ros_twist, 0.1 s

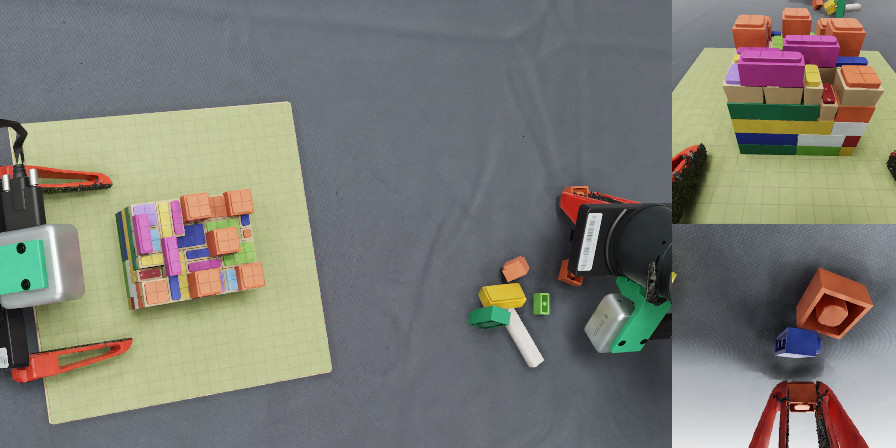R 400 -315 22, 43 1 -90, -1 100 1, 14. L 356 57 9, 10 -93 -34, -99 -11 0, 98. Camera 303 190 704, 10 -39 -91, -5 -92 39

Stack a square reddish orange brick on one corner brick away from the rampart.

right_twist: {linear: {x: 0.001, y: 0.004, z: 0.014}, angular: {x: 0.00, y: 0.00, z: 0.00}}
right_gripper: {position: 0.000}
left_twist: {linear: {x: 0.000, y: 0.000, z: 0.000}, angular: {x: 0.00, y: 0.00, z: 0.00}}
left_gripper: {position: 0.098}
